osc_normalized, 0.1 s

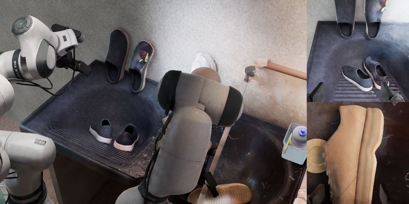R 408 -252 -140, -19 -62 -76, -45 -63 63, 89. L 388 301 263, 58 0 -82, 0 -100 0, 89. Camera -465 -487 1085, 66 37 -65, 49 -87 0

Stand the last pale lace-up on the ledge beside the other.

[-0.002, -0.008, 0.001, -0.004, 0.001, -0.003, -0.10, 0.000, 0.000, 0.000, 0.000, 0.000, 0.000, -0.99]
